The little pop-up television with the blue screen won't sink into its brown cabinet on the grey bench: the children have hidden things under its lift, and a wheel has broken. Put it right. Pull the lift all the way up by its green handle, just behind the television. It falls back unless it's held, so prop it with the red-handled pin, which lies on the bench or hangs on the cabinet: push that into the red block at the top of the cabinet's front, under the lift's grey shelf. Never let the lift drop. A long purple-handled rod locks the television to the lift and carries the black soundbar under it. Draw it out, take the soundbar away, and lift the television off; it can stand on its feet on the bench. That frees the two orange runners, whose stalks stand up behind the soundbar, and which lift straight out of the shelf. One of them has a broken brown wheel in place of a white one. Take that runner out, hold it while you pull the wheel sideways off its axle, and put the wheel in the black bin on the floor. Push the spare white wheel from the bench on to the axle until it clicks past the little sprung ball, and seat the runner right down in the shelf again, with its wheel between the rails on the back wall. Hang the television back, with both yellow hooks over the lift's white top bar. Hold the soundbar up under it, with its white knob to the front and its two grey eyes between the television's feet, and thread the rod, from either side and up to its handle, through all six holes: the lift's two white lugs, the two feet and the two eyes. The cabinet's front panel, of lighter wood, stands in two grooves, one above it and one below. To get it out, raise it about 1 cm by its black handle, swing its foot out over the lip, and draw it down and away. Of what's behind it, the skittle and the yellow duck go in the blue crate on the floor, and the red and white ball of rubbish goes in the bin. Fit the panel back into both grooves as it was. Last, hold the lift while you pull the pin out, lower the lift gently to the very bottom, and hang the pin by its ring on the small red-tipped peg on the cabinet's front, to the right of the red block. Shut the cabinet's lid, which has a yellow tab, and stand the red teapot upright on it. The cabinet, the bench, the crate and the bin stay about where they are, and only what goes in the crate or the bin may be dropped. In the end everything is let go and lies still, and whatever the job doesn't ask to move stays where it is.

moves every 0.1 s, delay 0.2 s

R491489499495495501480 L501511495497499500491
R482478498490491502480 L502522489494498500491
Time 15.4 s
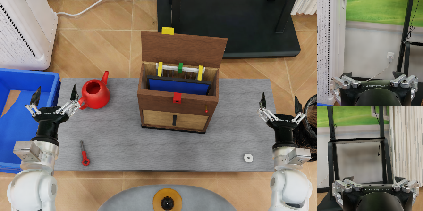C566 R593704353508505600599507491101e567701191 L422677346497510599599489504101e433696182

R481464498490489502467e547490499 L503528485493498500485e485485480
R480465498490488502477e554489505 L503528485493498500490e478483480
R478468498489487500467 L505530485492499500486
R478467498489488501477 L505528486493498499490
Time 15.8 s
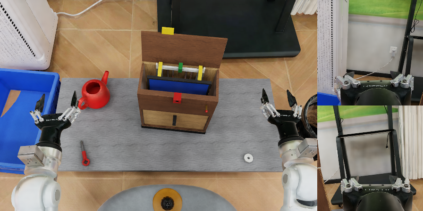C566 R585696352493523597599512504066e579698192 L421686342493518598599490509087e431693178

R480463499490489501472 L503528486493498500485e488487487
R480463500491489501482e597450523 L504528486493498500489e482486488
R478469498490489499490 L505529485493498500485
R475477495488489497500e589422531 L505529485493498499490
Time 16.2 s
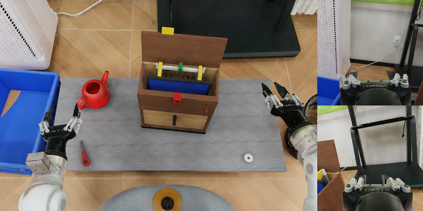C566 R577683351476537590596519518032e602688201 L422697336490528596599491513071e428688173

R473479496489492496500e567426537 L503529485492498499485e492491492
R472481496490495495500 L502530486492498500490e487490494
R469483495491496494500 L504530486493499500485
R467483495492497493500e524452549 L504530485493498500490
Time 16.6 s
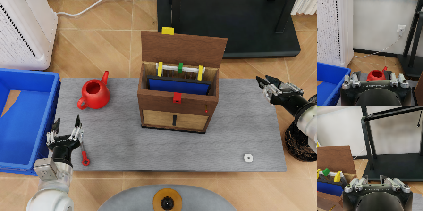C566 R567676349468553579595521524030e632663214 L423708331487537592598491517055e426685169

R466486495493499492500e513464554 L502530485492497500485
R466488495494501491500 L504530485492498499490e492494497
R462490496496501492500 L503529485493498500485e487493498
R459490498497501493500e478512567 L503529485493498500489
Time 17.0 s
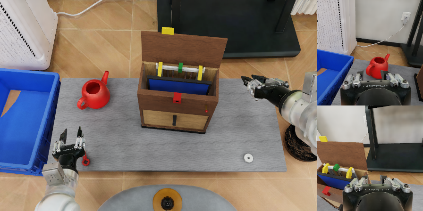C566 R555673347476566571597515520030e636651235 L424720326484546587597493522039e425684168

R459494499498503494500 L504530485493498499490
R459496501499504495500 L503530485492498499495
R458502501500504497500e472494556 L503530484492498500500e493498501
R461505504502505498500e486453554 L503528485493497500500e490497502
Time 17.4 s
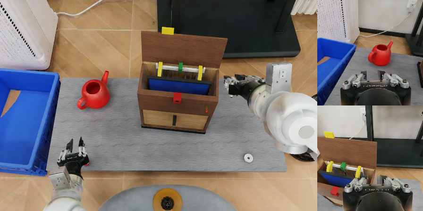C566 R541671346487571569599506513030e628652260 L425731320482555582597495525027e423682167

R468508506503507496500 L504529485493498500500
R469509508504507495500 L504529486493498499500
R482504506503503496500 L502517492496499500500
R487503506503503496500 L502515493496499500500e491499504
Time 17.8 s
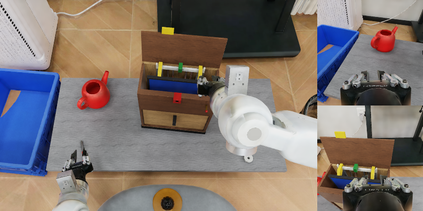C566 R526675348495570572600505502030e619638280 L426742314479562575596498529026e421682168

R483505506503506499500e471447530 L501516492496499500500e489500505
R481506505503504497500 L502517492496499500500
R491501505503502497500 L501511495
R493502503502502498500e481475511 L502509497498499500500e493500504
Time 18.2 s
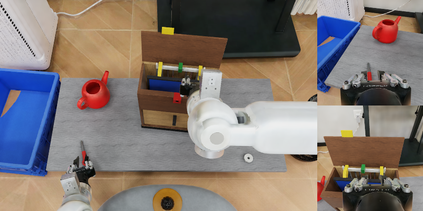C566 R519677350501567574600502496030e609620293 L426748311478566572595499530026e420682169

R492503503501503499500e478473511 L501509496498499500500e491500505
R490502504502502499500 L502508496498500500500
R493501504 L501507496498500500500
R494502502501502499500e482481507 L500507497498500500500
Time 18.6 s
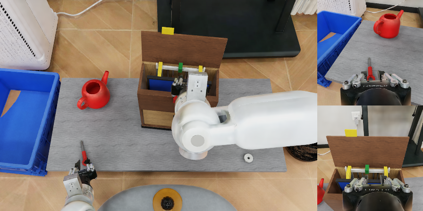C566 R516678351505565576600501493030e600610298 L427751309477568570595500531026e418682170

R494502502e479475507 L500507497498499500500e492500505
R492500504502501499500 L501507497e491499505
R495501503 L502506498499500500500
R497501501e488487503 L501504498
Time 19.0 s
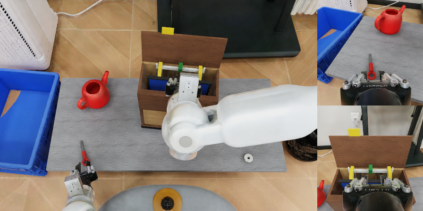C566 R513679351507564576600501490030e594604300 L427754308476569568595501532026e417682170

Re492488501
R500497502
hold
hold
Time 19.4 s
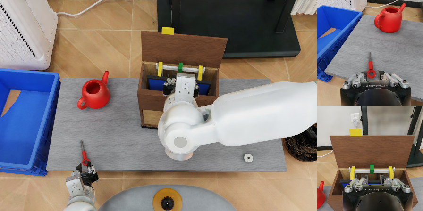C566 R512680352507564576599501490030e591602301 L427755307476570567595501532026e417683172

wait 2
R500506510500501499500 L496508508497499499500
R500511517 L492514514496498498500
R501511515e491490501 L490508516498497499500
R501510512e490484500 L493508511498498499500e490507518
R502505514 L495508510498498499500e485504518
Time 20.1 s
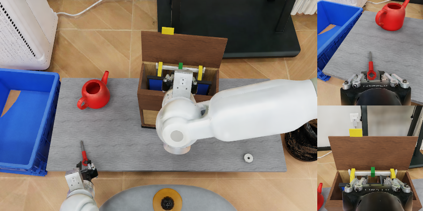C566 R512683356508565576599500489030e589601302 L425759311476573564594501534026e416686176

R502506512 L494507510
R501506509e491489500 L497506508499500500500
R500505506e490485499 L497505505
R502501507 L497504505e486499511
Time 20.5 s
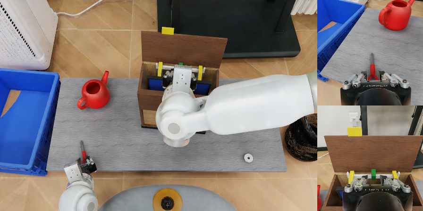C566 R512686360508565576599500489030e587598302 L423762314476575561593501536026e413688182

R502503506 L497505505e482497512
R502505506 L497505505
R501505505e494494500 L499505504
R501503503e493491500 L499503502
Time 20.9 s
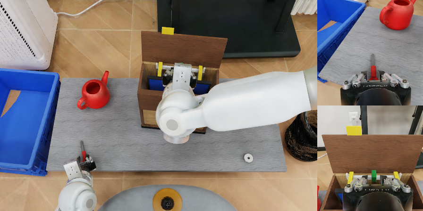C566 R512686363509564576599500489030e584595302 L422764316476575561593501536026e410688185

R501499502 L500501502e488497508
R501500501501500500470 L500500501500500500473e486496508
R500501501500500500470 L499500501500500500473
R500500500500500500480 L501501500500500500483
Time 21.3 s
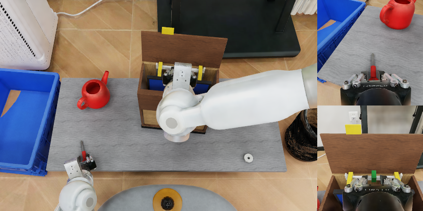C566 R513687364509564577599500489019e583593302 L422764317476575561593501536017e408688187

R500500500500500500488 L500500500500500500487
R500501500500500500488 L500500500500500500487
R500501500500500500488 L500500500500500500487
R500493500 L501486500
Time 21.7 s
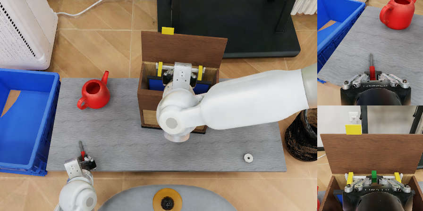C566 R512687364508564577599500489012e583593302 L422764317476575561593501536013e407687187

R500486500 L501471500
R500480500 L511465503502501495490
R500479500 L521469503502502491490e483488501
R500479500e500481492 L526473503503503489490e480487502
R500478500e499480492 L528474505504504489490
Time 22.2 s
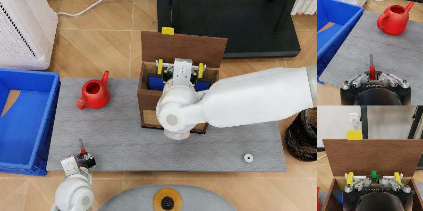C566 R512682364509564576599500489012e584590300 L427754317482577561593494535013e405685187

R500478500 L530477502503504487490
R500479500 L528477502502504488490e487490501
R500478500 L527476503503503488490e484489504
R500478500 L529476504503503488490
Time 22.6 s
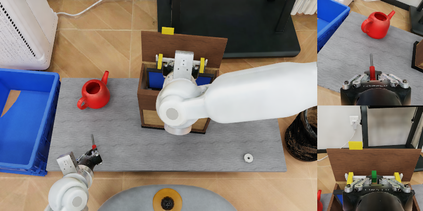C566 R512675364509564576599500489012e585584298 L439746318499577564592476530013e400682187

R500478500 L529477502503504488490
R500478500 L528477503503504488490
R500478500 L528478502503503488490e490493503
R500478500 L528477503503503488490e489493505
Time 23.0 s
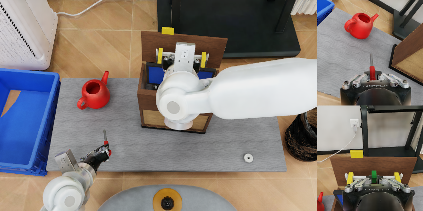C566 R512668364509564576599500489012e587581295 L451737319516573567588458524013e396679187

R500478500 L529478502502504488490
R500478500 L529476503503503488490
R500478501 L529475504503503488490
R500478501 L530476504503503487490e497500505
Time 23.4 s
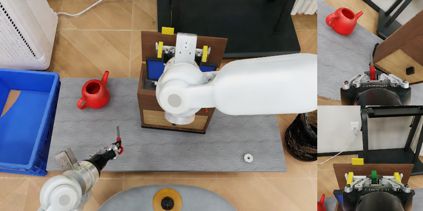C566 R512660364509564576599499489012e588578293 L463729320532566568580443518013e394678188

R500478501 L528476505504503488490e496500507
R500478501 L529478503503504488490
R500477501 L530477502502504487490
R500477501 L529477503503503488490
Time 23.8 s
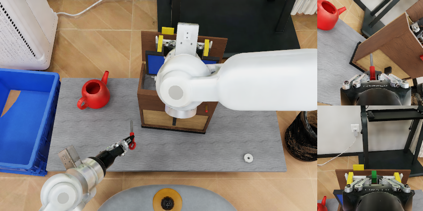C566 R512654364509564576599499489012e590575291 L476719321547556568568428512013e395679190

R500478501 L529478503503503488490
R500479501 L530479503502503487490e503507509
R500479501 L529479503502503487490e502507510
R500480501 L529479503503504488490
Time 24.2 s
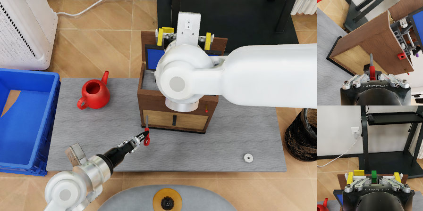C566 R512647364509564576599499489012e591573288 L489710322559544567554416507013e398682191

R500483501e503500499 L526480503502503489490
R500486501e503501500 L522484502502503491490
R500490501 L519486502502502492490
R500493501 L510493501501501495490
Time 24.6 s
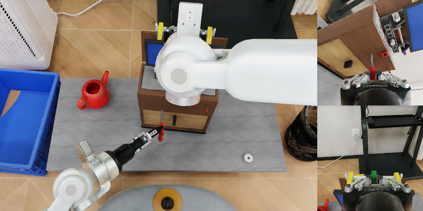C566 R512642364509564576599499489012e592572287 L500702323569532565541409502013e400685194

R500492501 L508494501500501496490e497500506
R500492501 L509493501500501496490e496500508
R500492501 L510493501501501497490
R500492501 L508494501501501497490
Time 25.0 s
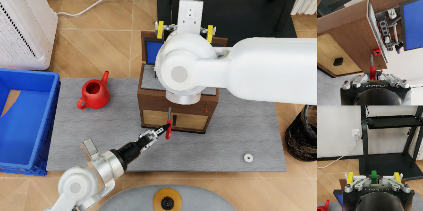C566 R512641364509564576599499489012e592572287 L504699323572526564534406501013e401687196

R500492501 L506494501501501497490
R500493501 L506495501501501497490
R500493501 L507495501
R500492501 L507495501500500497490
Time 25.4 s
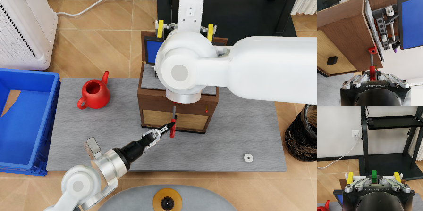C566 R512640364509564576599499489012e592572287 L507697324574523564530405499013e402688198

R500494501 L504496500
R500495501 Le496498503
R500496501 Le495497503
R500496501
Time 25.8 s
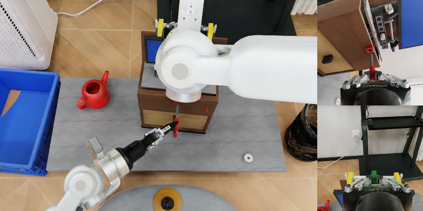C566 R512639364509564576599499489012e592572287 L508696324574521564528404499013e402689198

R500496501
R500496501
R500496501
R500496501
R500496501
R500496501
R500496501 L499501502501501500490
R500496501 L499502505
R500496501 L497504506500501499490
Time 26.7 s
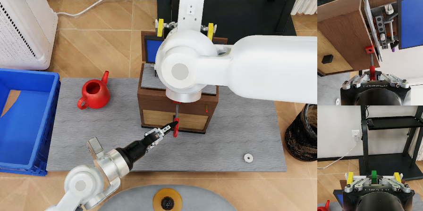C566 R512639363509564576599499489012e592572287 L509696324575520563527404498013e401688199

R500496501 L498503505500502498490
R500496501 L498503507
R500496501 L498502509
R500496501 L500500508e496500509
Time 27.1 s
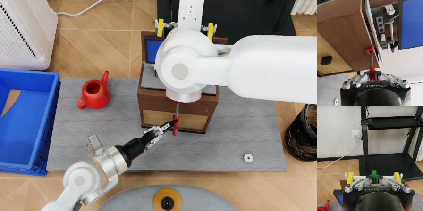C566 R512639363509564576599499489012e592572287 L508697326576519562526403497013e401689201

R500496501 L500501507e495499509
R500496501 L501501507
R500496501 L501501506
R500496501 L501501506
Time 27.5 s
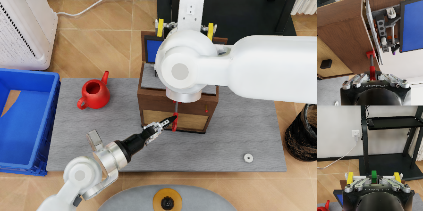C566 R512639363509564576599499489012e592572287 L508697329576519562526403497013e400689205

R500496501 L501500507
R500496501 L501500507
R500496501 L501500507
R500496501 L501501507e497499509
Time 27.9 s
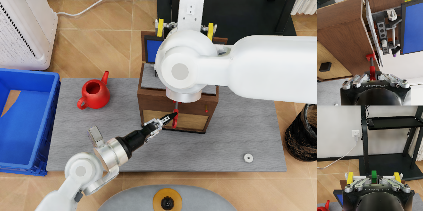C566 R512639363509564576599499489012e592572287 L508697332576519562526404497013e401690207

R500496501 L501501506e496499509
R500496501 L501500506
R500496501 L501500507
R500496501 L501500507
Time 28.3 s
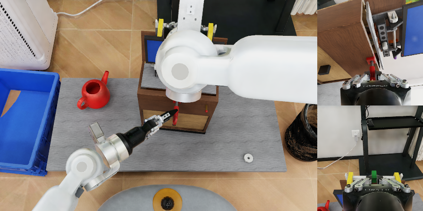C566 R512639363509564576599499489012e592572287 L509697334576519562526403497013e400690210

R500496501 L501501507
R500496501 L501500507
R500496501 L501500507
R500496501 L501501504
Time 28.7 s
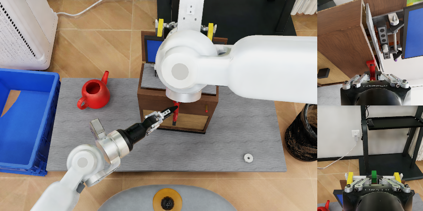C566 R512639363509564576599499489012e592572287 L509697337576519562526403497013e401691213

R500496501 Le496498503
R500496501 Le496497502
R500496501
R500496501
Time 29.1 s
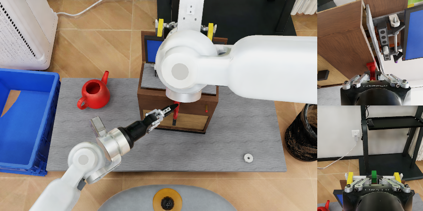C566 R512639363509564576599499489012e592572287 L509697338576519562526403497013e401691214

R500496501
R500496501
R500496501
R500500501
R500503501
R500503501
R500504501
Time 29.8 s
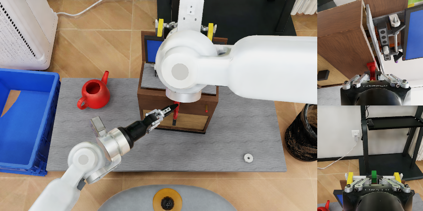C566 R512640364509564576599500489012e592572287 L509697338576519562526403497013e401691214

R500506501
R500506501
R500505501
R500506501
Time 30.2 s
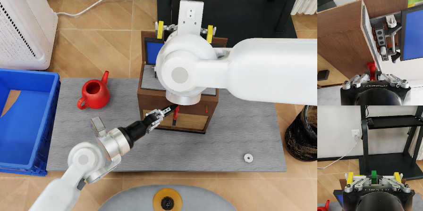C566 R512642364508564576599500489012e592573287 L509697338576519562526403497013e401691214

R500504501
hold
hold
hold
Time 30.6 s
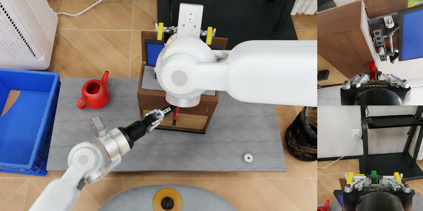C566 R512643364508564577599500489012e592573288 L509697338576519562526403497013e400691214

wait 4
R500502500500500499516 L500499500500500500514
R500501500500500499516 L499499499500500500511
R499493489500500500514 L490497492501500502509
R498483477 L480494485501500504500
R499477473 L484494490500500508500
R503477475501498499500 L493495498500500511500
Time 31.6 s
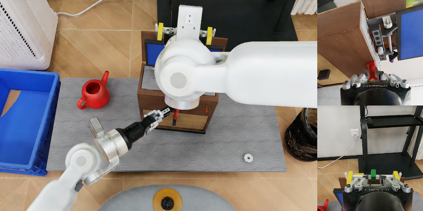C566 R512641359509564576599499488027e593572286 L505696335576520562528404496023e398689214

R513484485505492495500 L498491502501501511500
R521490495508487492500 L498490502501501511500
R530498500507486491500 L499491502501501511500
R532500502507486491500 L500491501501501511500e491494523
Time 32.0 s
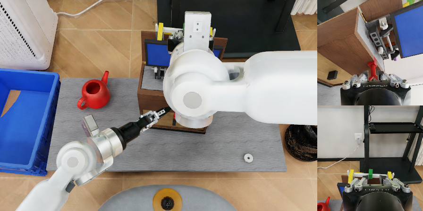C566 R517633354505558581600494499027e601570279 L503695335572533561544410497023e393686217

R534501503508486491495 L500491502501501512505e492494526
R534502503507486491495 L500491503501501512505
R534504502507487491500 L501491503501501511500
R533504502508487491500 L502491503501501511500
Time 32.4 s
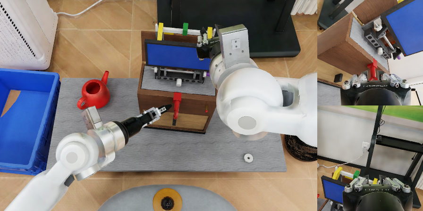C566 R529632357493548587596479520024e619579266 L502693336566545560559419496026e392684226

R531510500508488491500 L503491503501501511500
R530512500508490491500 L504491504501501511500
R527518498509490490500 L504492505501501511500e505495536
R525520498510491490500 L504491505501501511500e505493538
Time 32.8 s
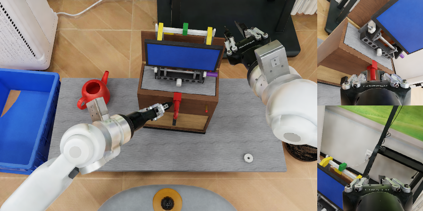C566 R541633359482537591586461533023e635593250 L502691337557556560572431496027e394684237

R523527495509492490500 L504492505501500511500
R521528495510493490500 L505492505501500511500
R517531494510494490500 L506492504500501511500
R514533493510494489500 L505492506500501511500e507482542
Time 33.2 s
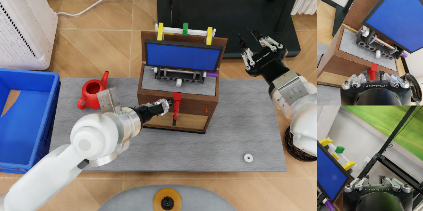C566 R550639358474523594573441535023e642607237 L503689339547564560583444495027e397682252

R510533493510494488500 L504493507501500511500e503476542
R507533493509495488500 L502494507501500512500
R502533493509495487500 L505494506501501512500
R498532493509496486500 L505494508501501512500e509471539
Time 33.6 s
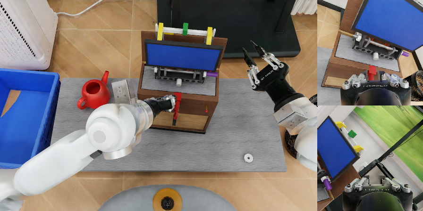C566 R553650356468512594557423529023e644614231 L504687340536572560591458495027e401675268

R492533492508496485500 L505494507501501511500e495445545
R487532490508495485500e496496527 L502493510502500512500
R486532490508496485500e494499530 L501494510502500513500
R487532491508497485500 L502494509501501513500e506428538
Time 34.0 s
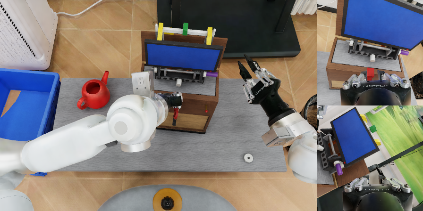C566 R550660353463505593537409519023e642613238 L506684343525576560596473493027e404659283

R486529491508496486500 L501493510502501512500e510435530
R489526492506496488500 L501493511503500510500
R491521494505497490500 L502496507501500508500
R495512497503499494500 L501498504500500504500e507469509
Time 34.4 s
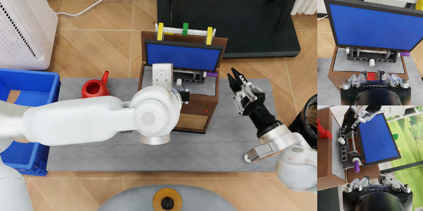C566 R545670349459501591517402509023e640612250 L508682346514578561599489492027e406636295

R496510497502499495500 L500497505501500503500e505471506
R495508497503499495500 L499497504501500504500
R495509497503499495500 L501497503501500504500
R496508497502499496500 L501498502500500504500e508476505
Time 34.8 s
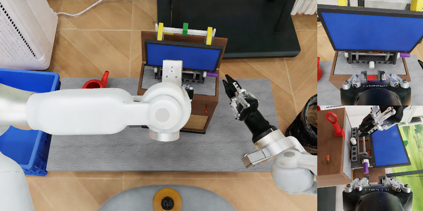C566 R543674348458500591509400504023e637613256 L508682347510579561599495491027e410624299

R497507498502499497500 L501498502500500503500e507469504
R496507498502499496500 L499496506502500503500
R496507498502499496500 L500498503501500503500
R497505499502499497500e499505502 L501499502e508476502
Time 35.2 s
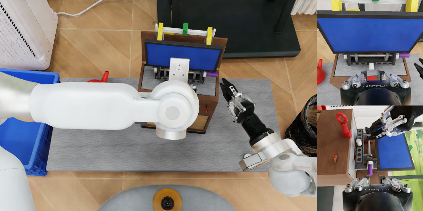C566 R541677347456500590503400501023e636613259 L509681348506579562600499491027e413616301

R499503500e501504499 L501499501e505477500
L498497503
hold
hold
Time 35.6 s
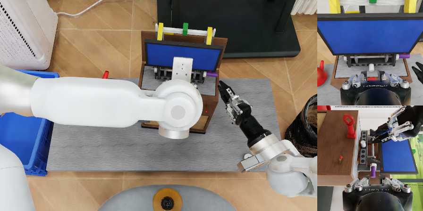C566 R540678347455500589500400500023e636614260 L509681348505579562600501491027e415611301

hold
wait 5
R496500507 L499506506
R492500512 L499512509
R489500512 L498515509e504488500
